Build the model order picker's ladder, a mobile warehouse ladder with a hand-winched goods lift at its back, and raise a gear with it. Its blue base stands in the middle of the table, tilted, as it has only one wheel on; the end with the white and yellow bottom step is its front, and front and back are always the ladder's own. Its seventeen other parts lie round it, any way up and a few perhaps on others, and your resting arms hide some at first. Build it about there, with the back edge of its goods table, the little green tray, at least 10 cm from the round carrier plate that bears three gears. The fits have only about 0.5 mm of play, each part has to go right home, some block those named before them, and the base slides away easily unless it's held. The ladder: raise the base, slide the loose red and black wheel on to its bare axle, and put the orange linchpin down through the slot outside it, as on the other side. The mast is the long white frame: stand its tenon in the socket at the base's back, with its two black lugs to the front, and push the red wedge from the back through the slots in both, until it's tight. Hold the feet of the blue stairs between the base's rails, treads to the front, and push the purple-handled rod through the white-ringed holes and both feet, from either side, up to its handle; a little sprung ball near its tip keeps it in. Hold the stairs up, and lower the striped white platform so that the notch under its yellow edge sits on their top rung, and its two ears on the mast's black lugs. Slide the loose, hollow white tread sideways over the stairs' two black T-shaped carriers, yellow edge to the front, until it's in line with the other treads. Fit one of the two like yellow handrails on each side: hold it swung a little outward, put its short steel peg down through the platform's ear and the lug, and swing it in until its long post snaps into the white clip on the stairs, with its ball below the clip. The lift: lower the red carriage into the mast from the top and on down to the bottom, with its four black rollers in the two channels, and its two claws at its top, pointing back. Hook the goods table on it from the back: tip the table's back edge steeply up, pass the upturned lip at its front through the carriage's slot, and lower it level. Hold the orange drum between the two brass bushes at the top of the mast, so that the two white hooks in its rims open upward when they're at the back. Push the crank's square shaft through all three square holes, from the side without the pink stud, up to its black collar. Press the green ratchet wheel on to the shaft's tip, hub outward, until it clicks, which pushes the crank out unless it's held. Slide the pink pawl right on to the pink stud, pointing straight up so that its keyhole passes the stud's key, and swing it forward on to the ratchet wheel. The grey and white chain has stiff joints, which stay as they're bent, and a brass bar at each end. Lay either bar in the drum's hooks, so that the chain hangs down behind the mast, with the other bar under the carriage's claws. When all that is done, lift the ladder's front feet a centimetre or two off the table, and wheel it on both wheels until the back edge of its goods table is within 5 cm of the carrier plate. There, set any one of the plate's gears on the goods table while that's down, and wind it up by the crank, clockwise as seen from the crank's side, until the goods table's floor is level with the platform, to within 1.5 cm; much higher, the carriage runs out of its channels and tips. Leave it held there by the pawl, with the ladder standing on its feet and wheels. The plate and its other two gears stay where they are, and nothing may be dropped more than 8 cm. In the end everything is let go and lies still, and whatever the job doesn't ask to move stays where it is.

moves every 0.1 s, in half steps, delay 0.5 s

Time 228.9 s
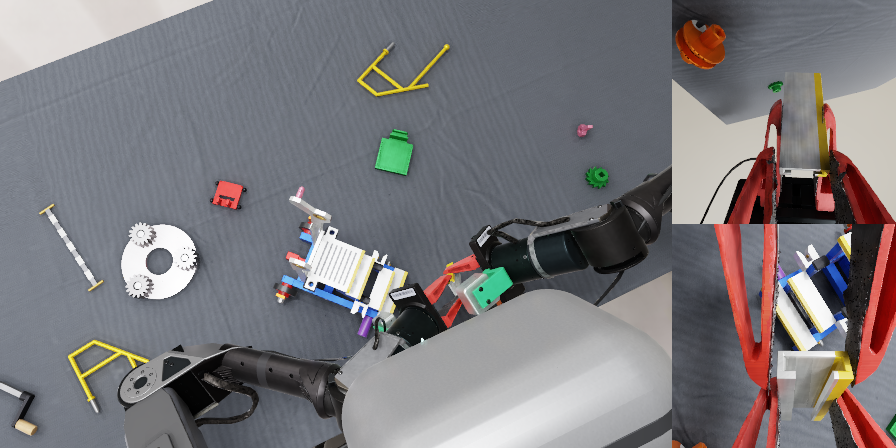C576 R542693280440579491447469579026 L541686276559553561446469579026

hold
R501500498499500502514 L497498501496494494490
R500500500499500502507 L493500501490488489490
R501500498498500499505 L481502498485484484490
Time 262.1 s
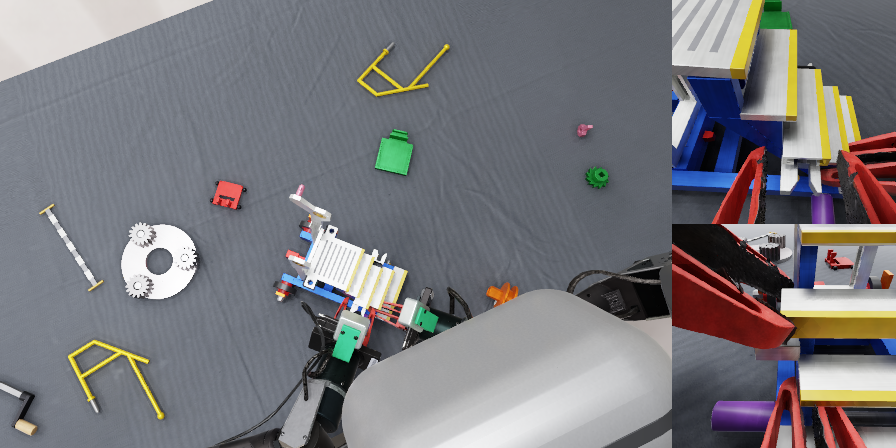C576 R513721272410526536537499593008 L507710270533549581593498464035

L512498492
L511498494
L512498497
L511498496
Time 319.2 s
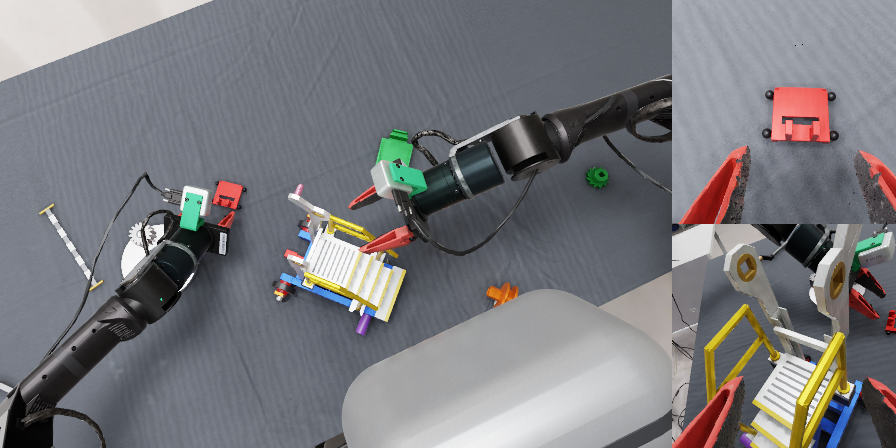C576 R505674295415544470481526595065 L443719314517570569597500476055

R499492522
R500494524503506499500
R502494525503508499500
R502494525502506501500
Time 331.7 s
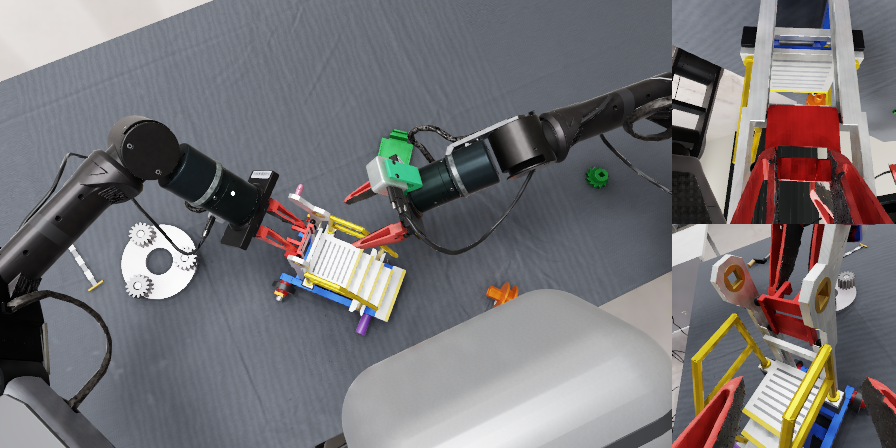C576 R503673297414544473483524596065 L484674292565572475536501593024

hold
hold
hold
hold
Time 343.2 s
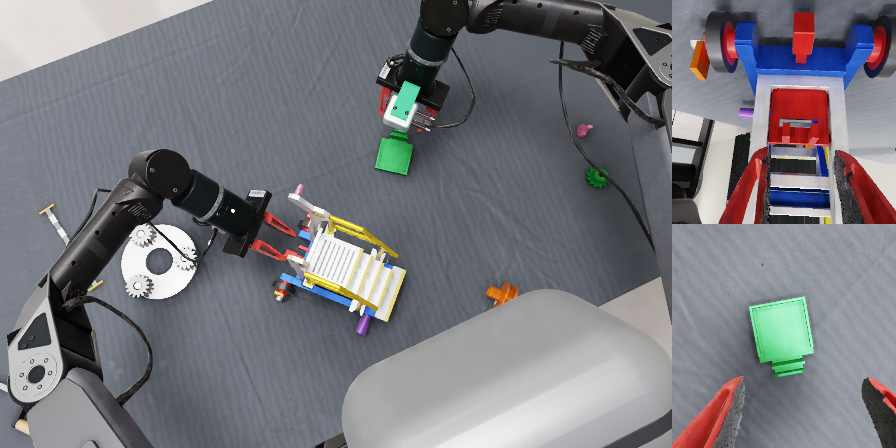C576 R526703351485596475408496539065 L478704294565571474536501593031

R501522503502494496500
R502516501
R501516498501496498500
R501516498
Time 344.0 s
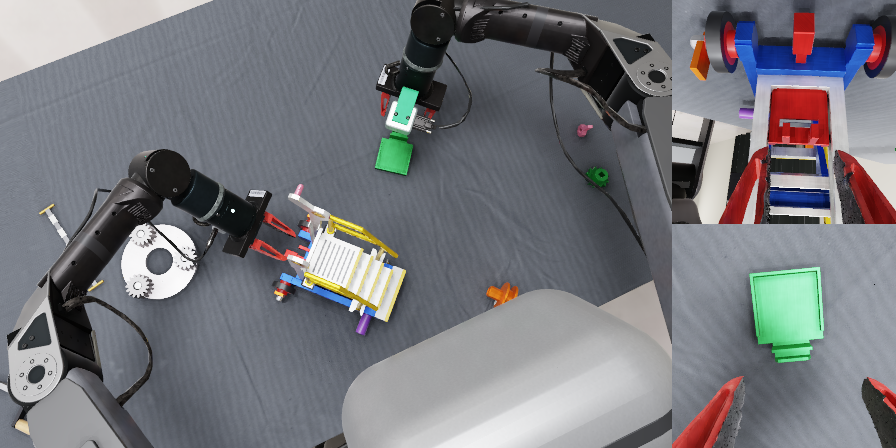C576 R527710354491597479405498532065 L478704294565571474536501593031

R499514497
R499514497
R499512497
R499512497501498498500
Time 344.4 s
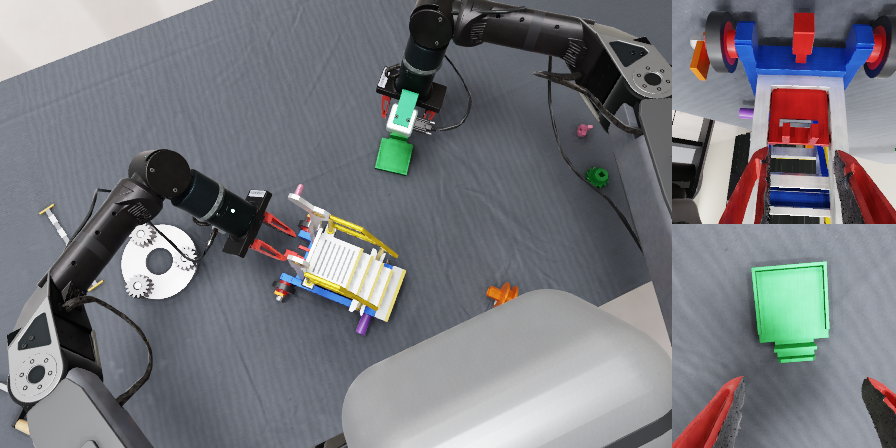C576 R528712355492598480405499531065 L478704294565571474536501593031

R499510497
R498512495
R500512496
R499512497
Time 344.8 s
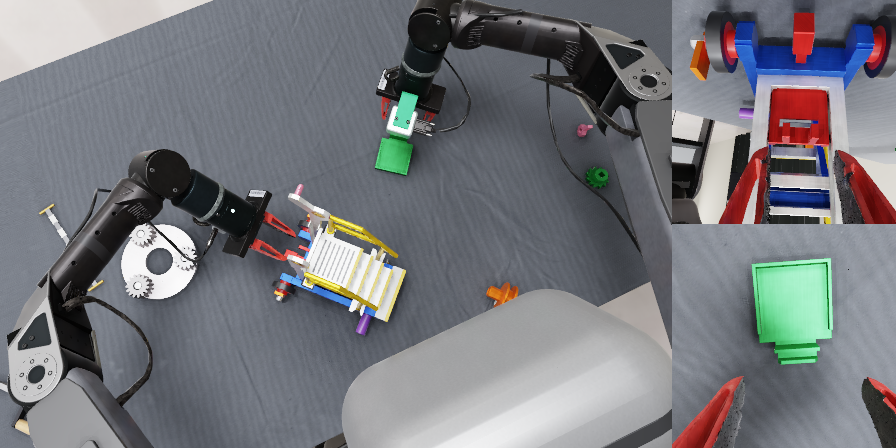C576 R528714355493598480405499530065 L478704294565571474536501593031

R499510497500496500500
R497510497
R497510497
R497512497
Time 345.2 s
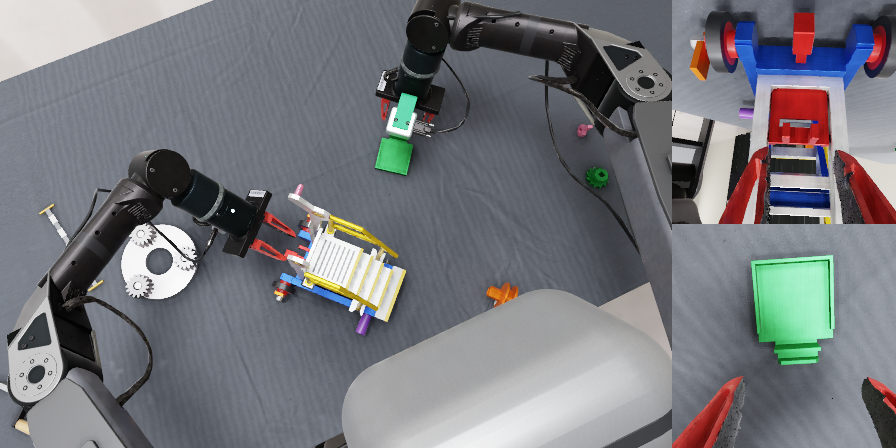C576 R528715355494598481404500530065 L478704294565571474536501593031

R499512497
R500510496501498498500
R500508496
R498506495
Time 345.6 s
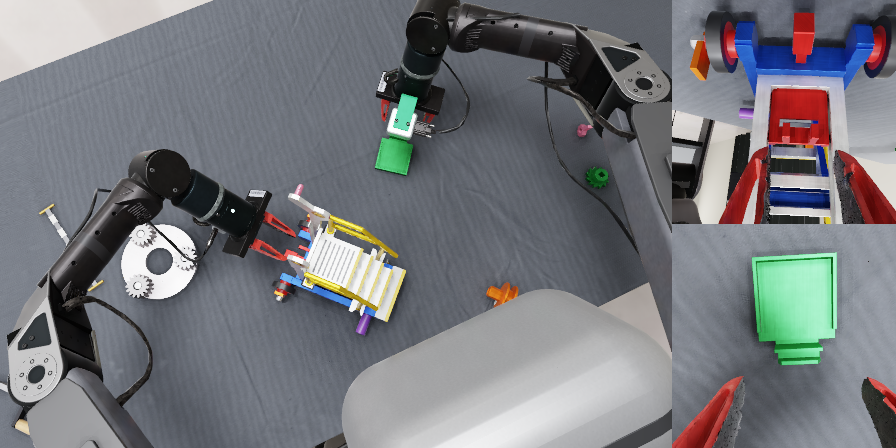C576 R528716355494598481404499528065 L478704294565571474536501593031

R498506495
R498506495
R498504495
hold
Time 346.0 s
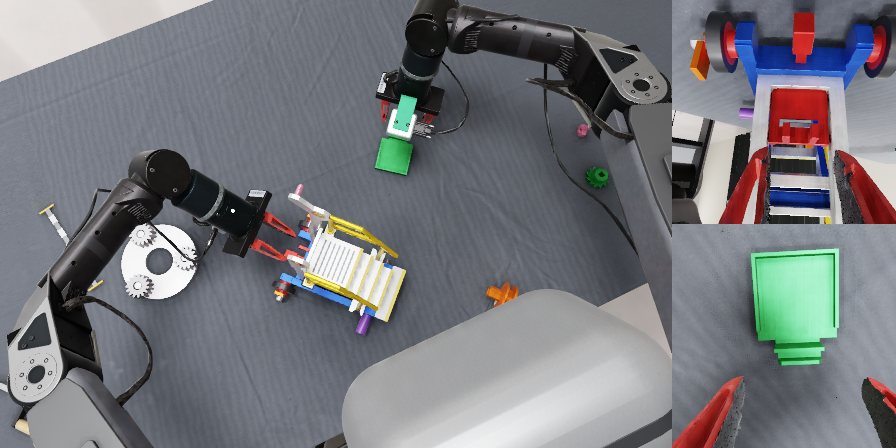C576 R528717356494598482404500528065 L478704294565571474536501593031

hold
hold
R500510496
R499516493500498500500
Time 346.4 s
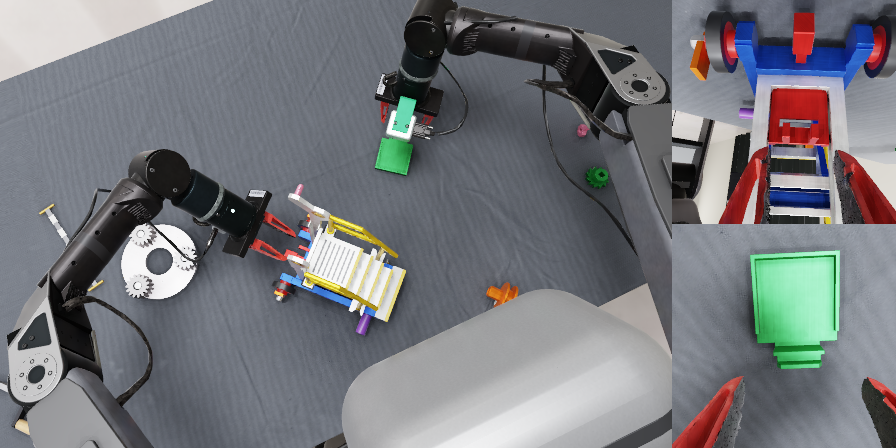C576 R528717355494598481404500528065 L478704294565571474536501593031

R499520493498496499500
R496518494
R498516495
R500516496500498500500
R501514498
R500508500
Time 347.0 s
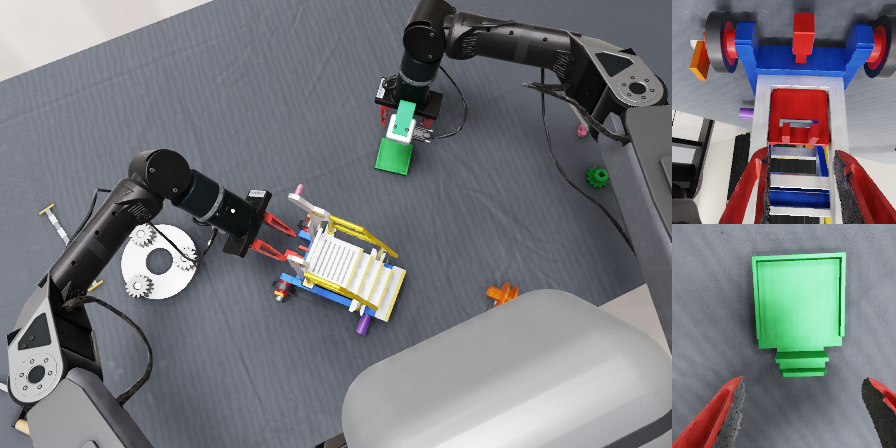C576 R528720354495598481403500526065 L478704294565571474536501593031

R500508500
R500510500
R500510500
R500510500
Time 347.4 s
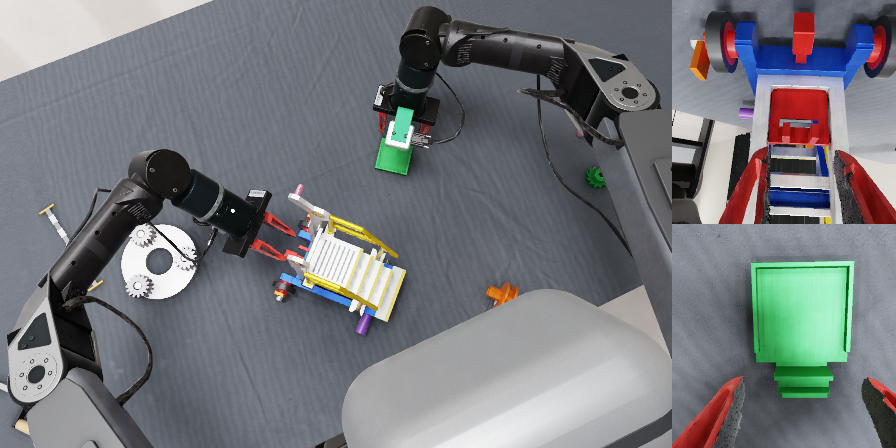C576 R528723353496598480403501525065 L478704294565571474536501593031

R499508502
R502508501
R502506501
R502506501
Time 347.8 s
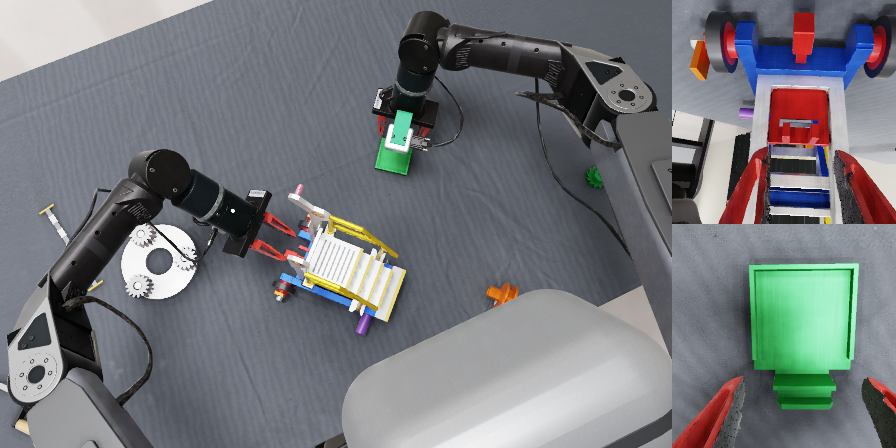C576 R527724352496598480403501525065 L478704294565571474536501593031

R501506503
R499508502
R500508500
R500506500
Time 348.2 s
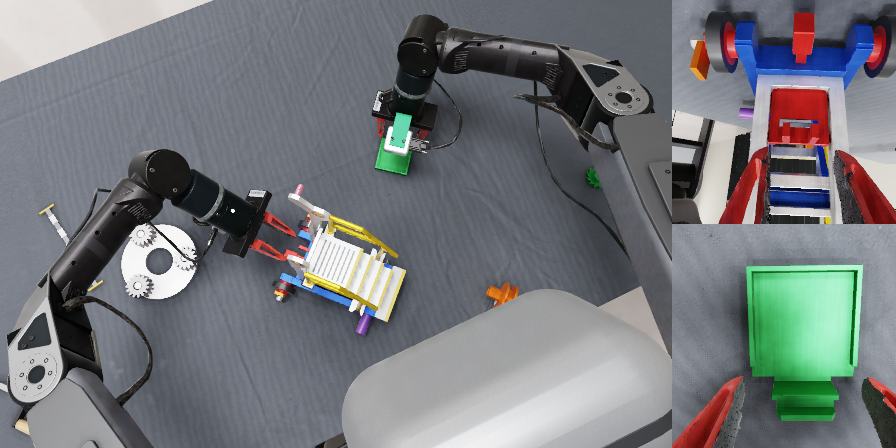C576 R527726352496598480403501525065 L478704294565571474536501593031

R500506500
R499506502
R500508500
R502506501
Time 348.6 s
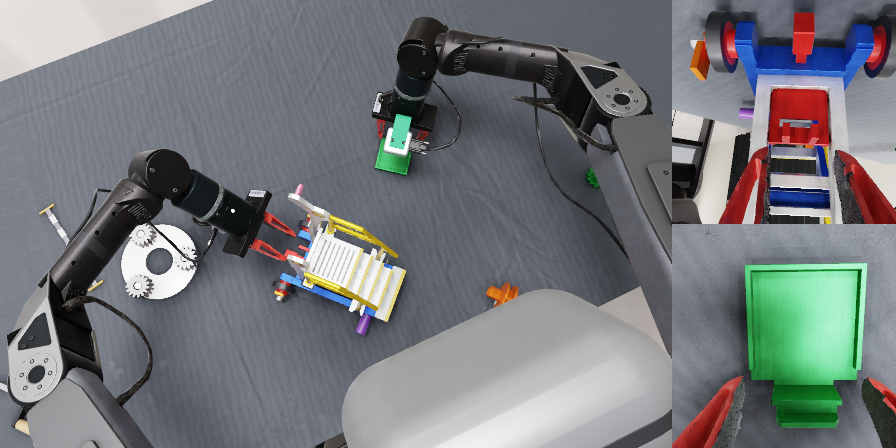C576 R527727352496598480403501525065 L478704294565571474536501593031

R501502503500500500460
R501500503500500500460
R501500503500500500460
R501498503500500500465
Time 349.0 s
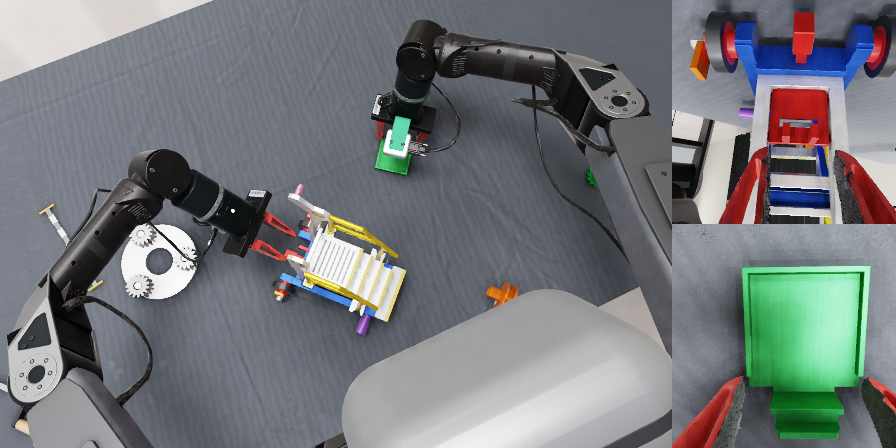C576 R527728352496598480403501524065 L478704294565571474536501593031

R501498503500500500465
R501500503500500500465
R499500502
R500498500
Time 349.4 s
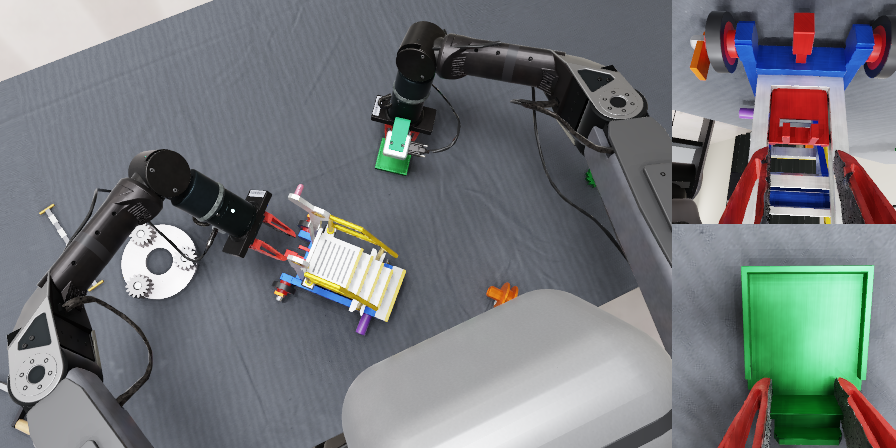C576 R527729352496598480403501524035 L478704294565571474536501593031

hold
R502500501
hold
R500488500 L500496504499496502500
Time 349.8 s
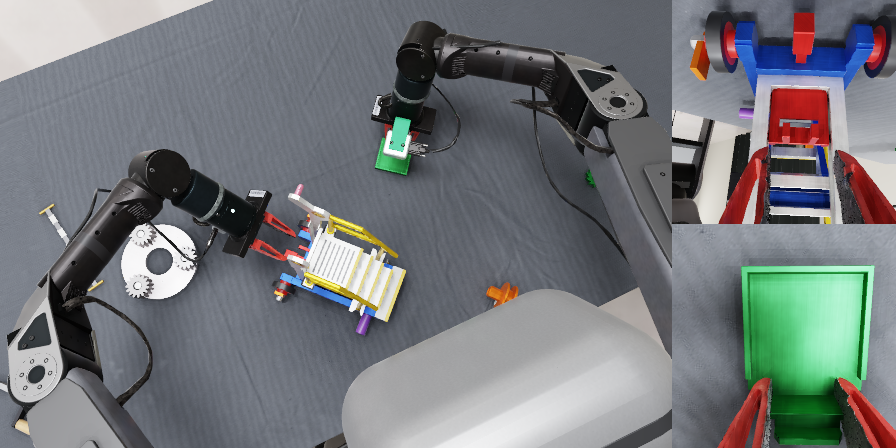C576 R527729352496598480403501524035 L478704294565571474536501593031

R497476501 L501494507498492504500
R498468499 L500492509498490504500
R498462504 L499492511498490504500
R501468503 L498494510500492504500
R498470499497506503490 L498488514500490504514
R494470493494510504490 L499482522498488504514
R492466494494510504490 L499478526500486504508
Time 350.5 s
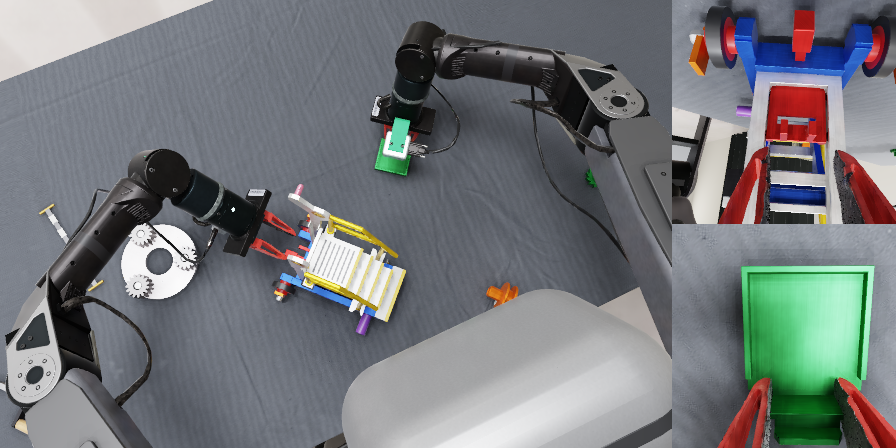C576 R527726351496598480403501524035 L478703295565572476532503595031

R492468494494510504490 L500478529499486506500
R493472497497508503490 L501480522498488504500
R492476494496510505490 L501480522498488504522
R489478491493512506490 L500480524498486504522
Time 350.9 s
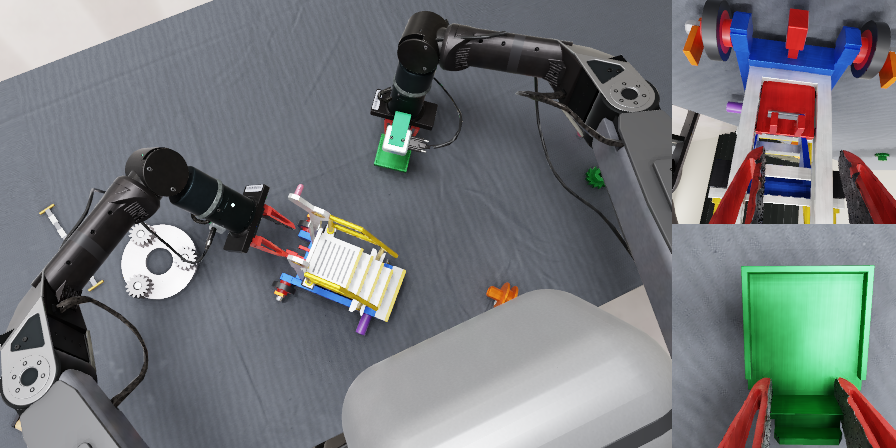C576 R526721351494598479404500527035 L477701297565573479525505597044

R489478491491512505490 L500478529501486503512
R488478492491512505490 L500478529501486503500
R488480492493514506490 L501478527498486504500
R493484497496510505490 L502484521499492502500
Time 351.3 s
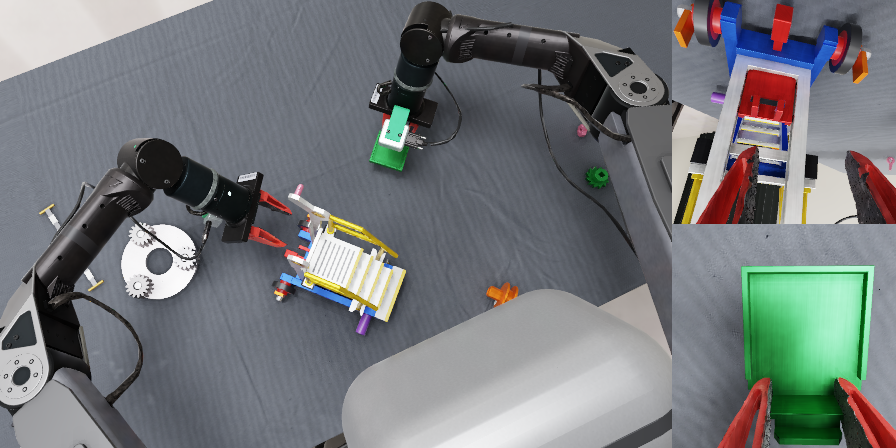C576 R525717349491597476406499533035 L477698301564575484515508599054

R494486495494508504490 L503484521501492503521
R488484492494512504490 L503482523499488502521
R484484491493514506490 L504478526499486502512
R487482490491514505490 L503478528499484502500
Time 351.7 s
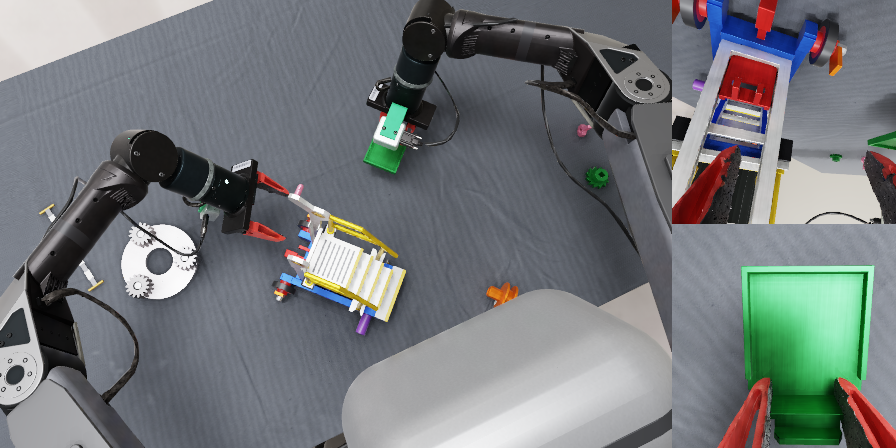C576 R522714347486595472409499542035 L476694306564576489505510599066

R489484491491514505490 L503478528499486502500
R485484489493514506490 L505480528499486502500
R485484489490514507490 L508482530499484502500
R486484487490514507490 L509482528499484502500
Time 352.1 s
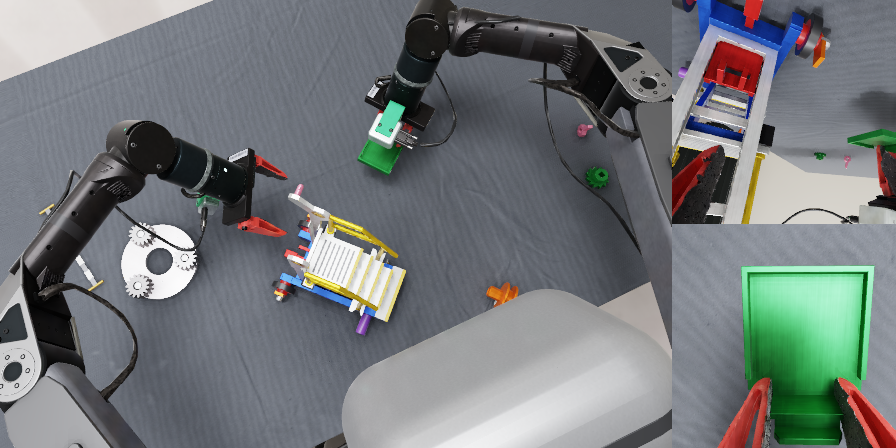C576 R520712345481593469412498548035 L476691310564577493497511599087

R487486490491516505490 L506482529499484502500
R491488491494510504490 L504484524501488503500
R485486489490514507490 L509490524502488501500
R482484483488520508490 L515494525500486500500
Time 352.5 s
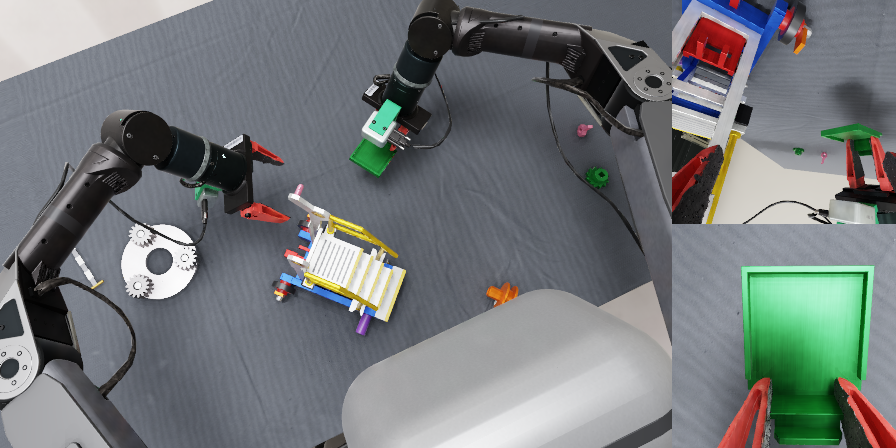C576 R517710343475591466417499556035 L477687315563577499485513598087

R481484480486522507490 L519496526498486499500
R482488481486520507490 L524504520498492499500
R482490481487520509490 L524512515500494500500
R482490481488520508490 L525520512
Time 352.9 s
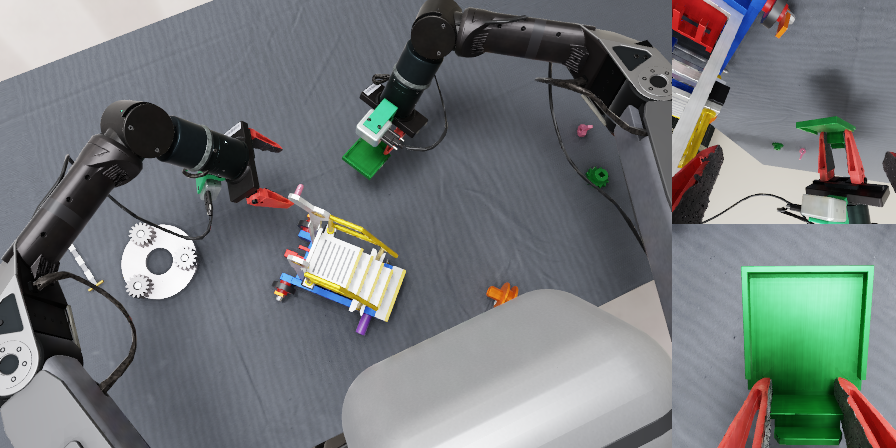C576 R515708341469588464424499565035 L477685320562578505475514596087

R491494485489512504490 L519518507500498500500
R491494487489512504490 L513512501
R487492485489516506490 L506506501
R488494483489516506490 L504504500
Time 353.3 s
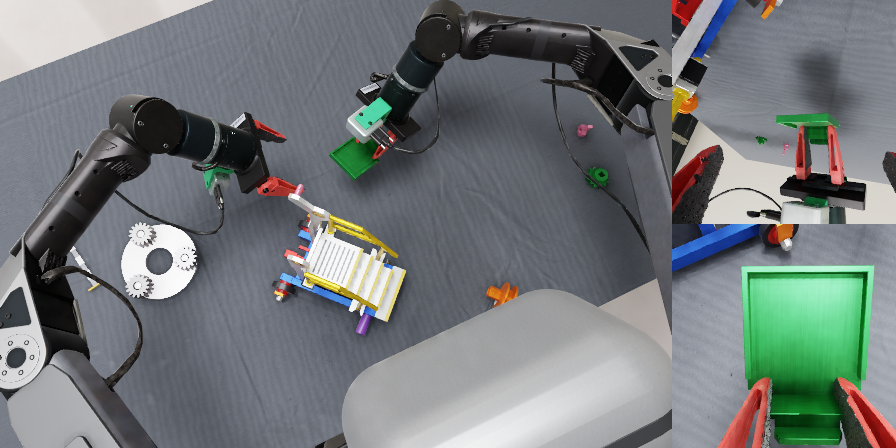C576 R510705338458583463434501575035 L480685324562578509468515593087

R490494484489514504490 L504504500
R494496489492508503490 L503504499
R494496489494508504490 L503504499
R492496490494510504490
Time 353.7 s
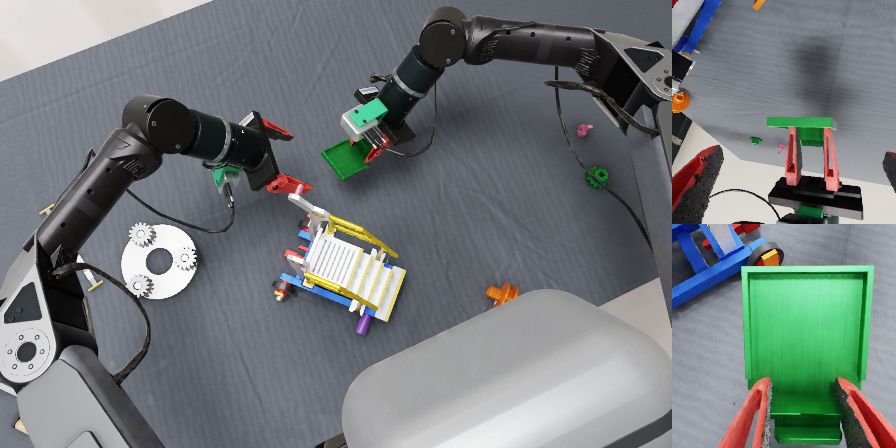C576 R507704336451579462442504582035 L482686324562578510467515593087

R492496488492510503490
R493496490492510503490
R495496491494510504490
R495498491494508504490
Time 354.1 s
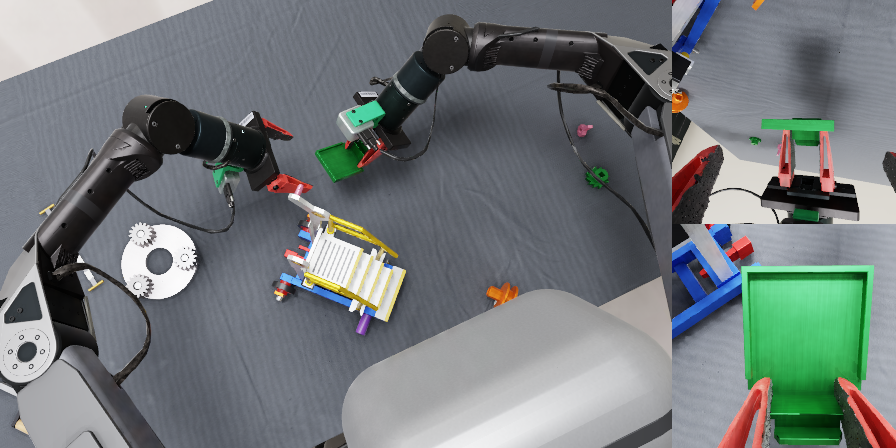C576 R505703334447576462449507586035 L482687324562578510466515593087

R497498492495506502490
R496498494495506502490
R496498494497506503490
R496498494495506502490
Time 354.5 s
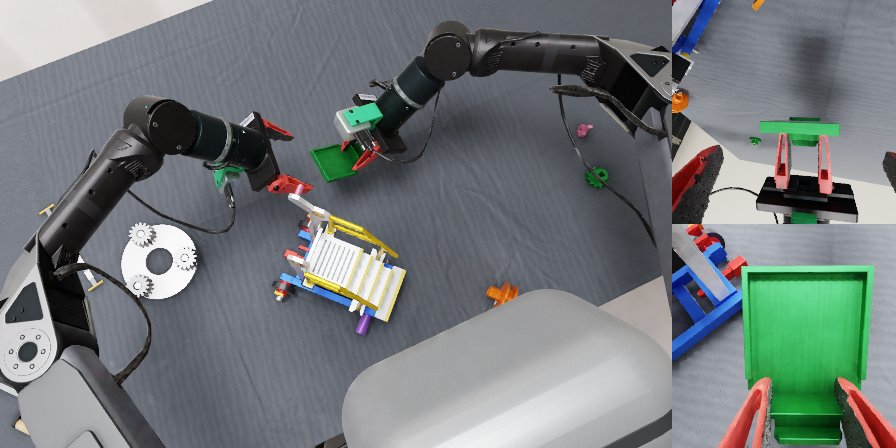C576 R503702332442573463455509589035 L483687324562578510466515593087

R499498493495504502490
R498498495495506502490
R499498493496506500490
R498500495497504501490
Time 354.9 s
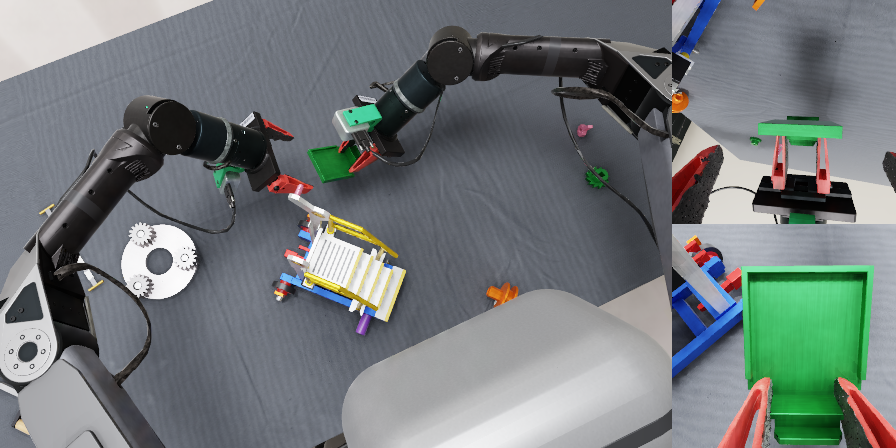C576 R502701331439571464458510590035 L483687324562578510467515593087

R496498494497504503490
R496498494495504502490
R498498495496504500490
R498498495496506500490
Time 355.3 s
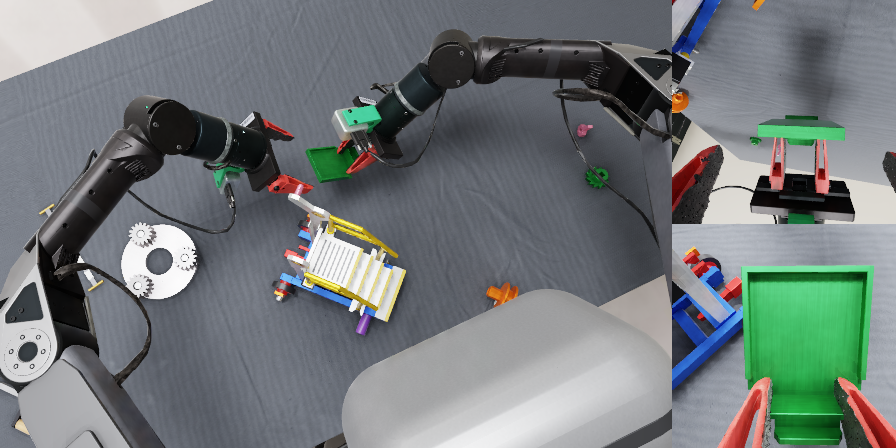C576 R501701330438570464461512591035 L483687324562578510467515593087

R496498494497504503490
R498498495497504503490
R498500495497504503490
R500498496
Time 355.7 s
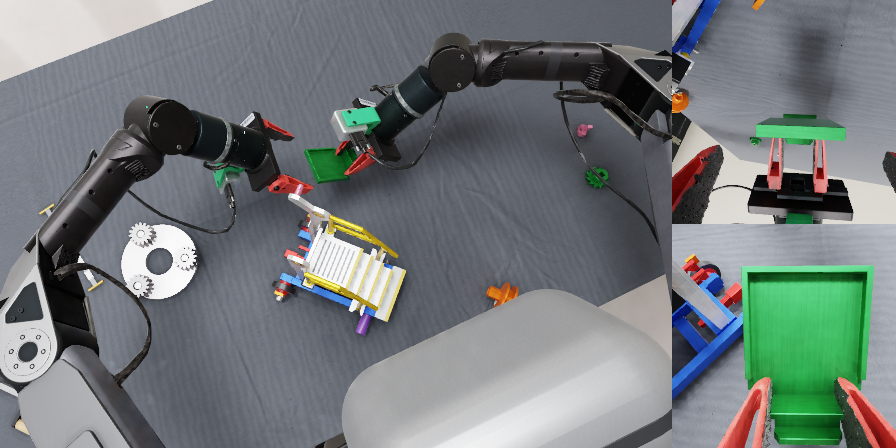C576 R501701330436569465463513592035 L483687324562578510467515593087

hold
hold
hold
hold
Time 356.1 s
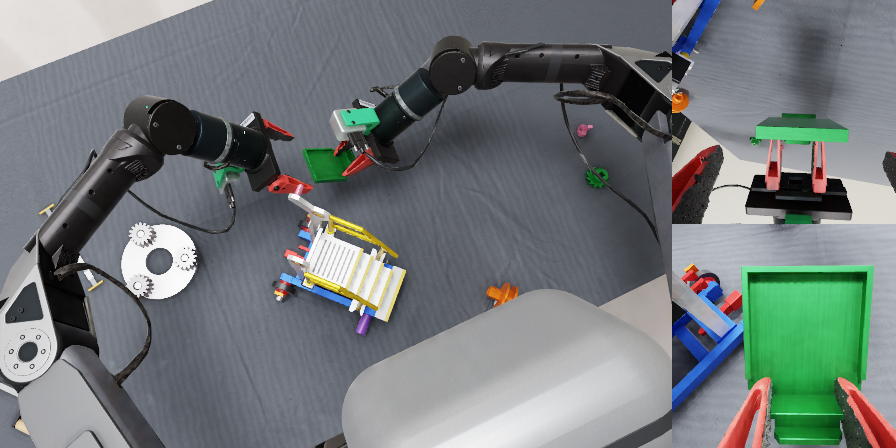C576 R500700329434567465465514593035 L483687324562578510467515593087

L506506501500500500488
L513512501500498500488
L515516500500498500493
L514516498
L512514499
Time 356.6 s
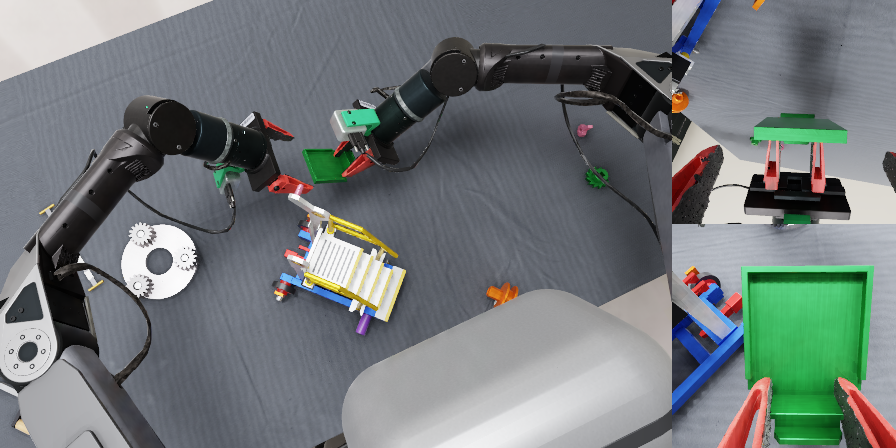C576 R500700329434567466466514593035 L483687324562578510467515593087

L511512501
L511510501
L506508501
L504508502
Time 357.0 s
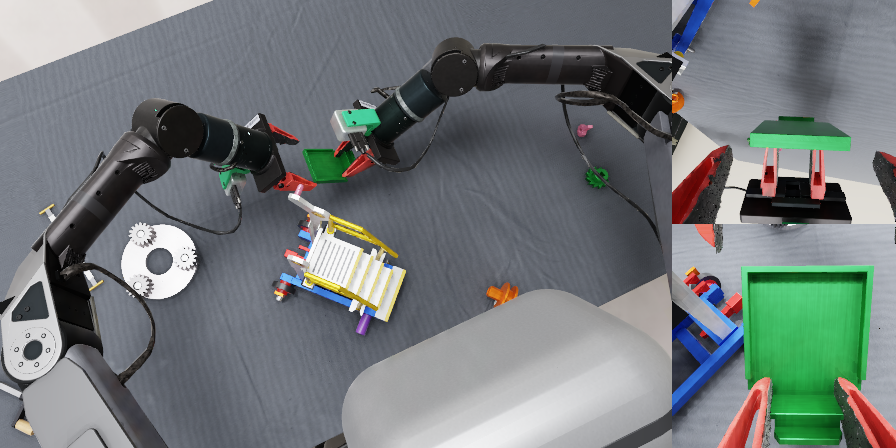C576 R500700329434567465466514593035 L485689325561578511465514593076

L504508502
L505508502
L504508502
L503506503
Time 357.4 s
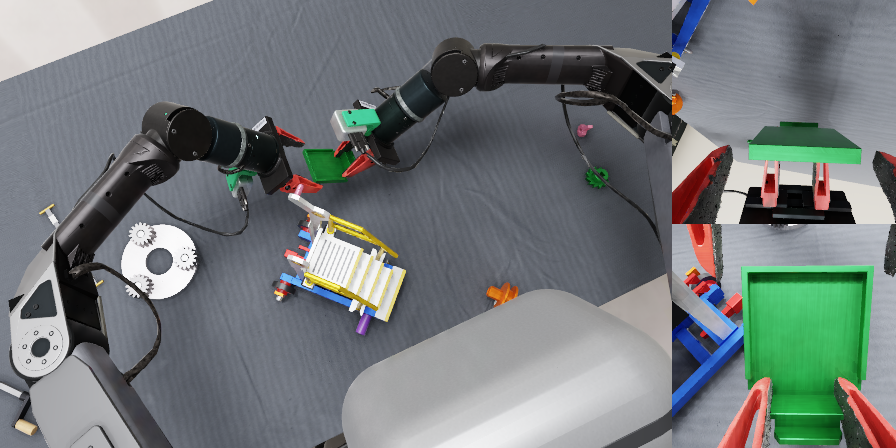C576 R500700329434567465466514593035 L487691325562578511466515593076

L501506503
L501506503
L501506503
L501506503
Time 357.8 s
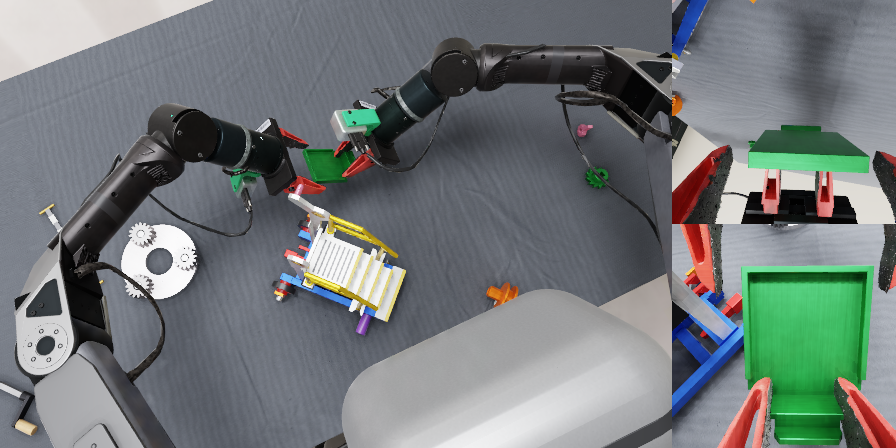C576 R500700329434567465466514593035 L488693325562578510466514593076

L501506503
L501504503
L501504503
L501504503
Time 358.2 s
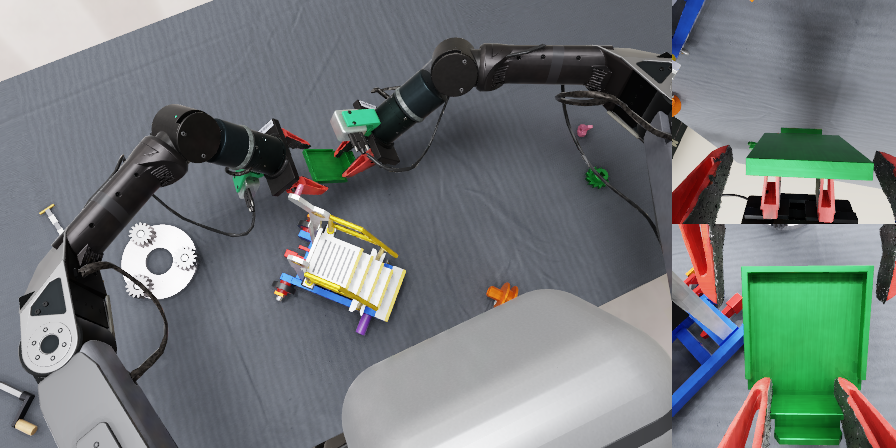C576 R500700329434567465466514593035 L489694325562578510466514593076

L499506502
L499506502
L499506502
L501506503
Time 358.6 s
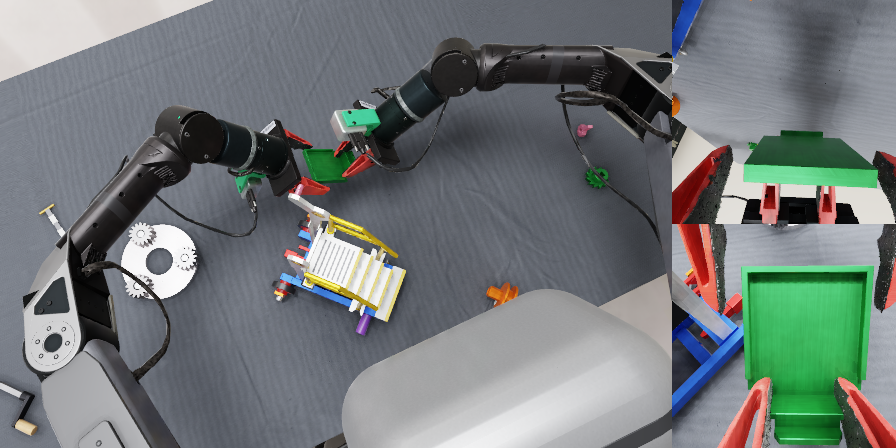C576 R500700329434567465466514593035 L490694325562578510466515593076

L499504502501498503460
L499502502501500503460
L500498500500500500460
L499498502500500500460
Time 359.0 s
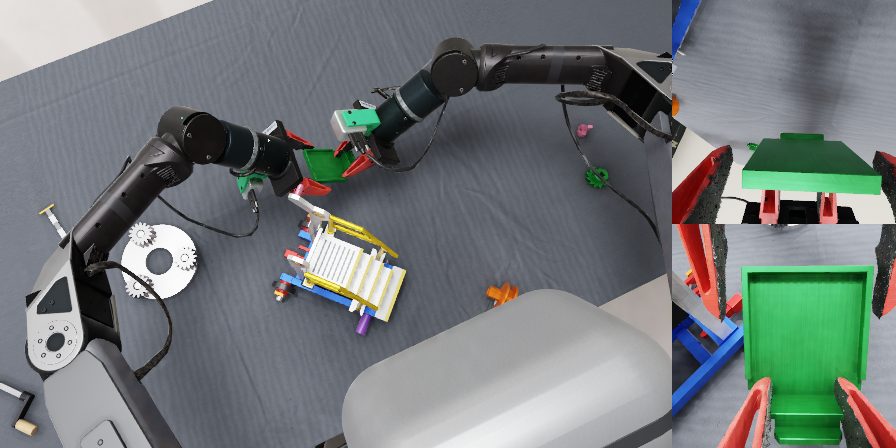C576 R500700329434567465466514593035 L490695325562578510466515593076

L497500501500500500460
hold
hold
hold
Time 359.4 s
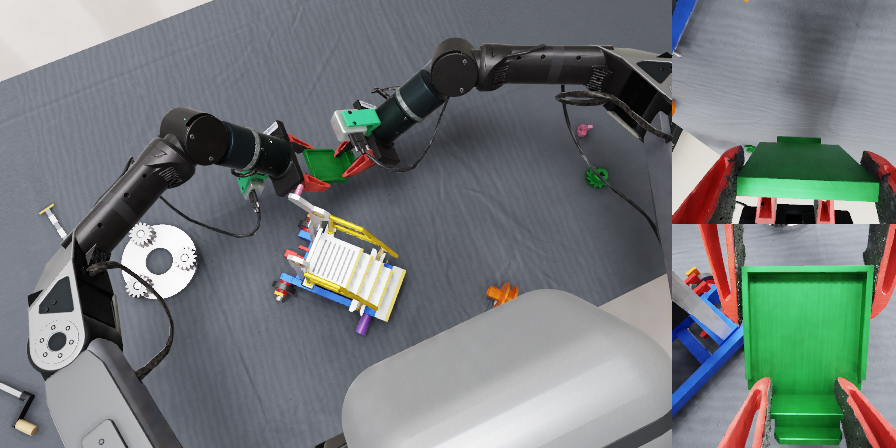C576 R500700329434567465466514593035 L490696325561579511465514593062

hold
R499500502500502500514
R500500500500500500507
R502498501501500498505
R505496502
R513490506
R519482511
R524476515
